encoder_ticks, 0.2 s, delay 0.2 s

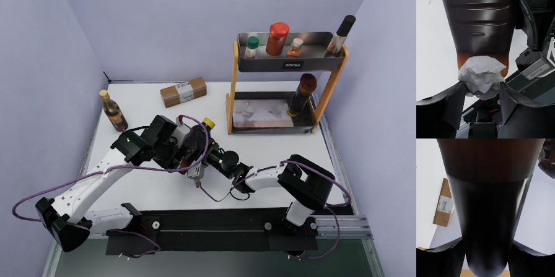R joints 56 97 35 59 8 -108, 299 50 191, 64 77 -5, -22 24 95, 55. L joints -41 67 69 -63 2 1, 190 144 200, 39 -34 -86, -65 -76 0, 49. Camera -161 19 949, 51 0 -86, 0 -100 0
2688,3148,2450,2720,2139,819,55,1581,2806,2834,1336,2066,2059,49

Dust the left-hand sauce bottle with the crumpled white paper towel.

2685,3151,2450,2733,2151,821,15,1582,2968,2988,1294,2063,2060,6
